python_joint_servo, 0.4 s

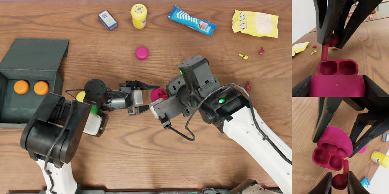R joints 31 79 60 -36 -8 -96, 299 -43 177, 41 41 -81, 64 50 58, 17. L joints -18 115 32 80 66 15, 300 -7 137, 10 -99 -2, -97 -10 -22, 49. Camera 31 31 906, 33 -1 -94, -1 -100 1
right.servo_j([0.543, 1.387, 1.053, -0.623, -0.132, -1.671])
right.gripper.move(0.017)
left.servo_j([-0.307, 2.004, 0.565, 1.391, 1.155, 0.260])
left.gripper.move(0.049)

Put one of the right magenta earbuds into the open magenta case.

right.servo_j([0.545, 1.384, 1.018, -0.612, -0.141, -1.661])
right.gripper.move(0.010)
left.gripper.move(0.042)
